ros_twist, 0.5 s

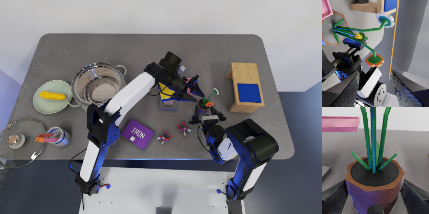R 363 -181 64, 98 13 -18, 13 -99 1, 64. L 341 -131 199, -25 -84 -48, 3 -50 86, 41. Camera -2 10 855, 41 1 -91, 4 -100 0

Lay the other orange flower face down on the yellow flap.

right_twist: {linear: {x: 0.000, y: 0.000, z: 0.000}, angular: {x: 0.00, y: 0.00, z: 0.00}}
right_gripper: {position: 0.045}
left_twist: {linear: {x: -0.020, y: -0.079, z: -0.045}, angular: {x: 0.00, y: 0.03, z: 0.00}}
left_gripper: {position: 0.042}
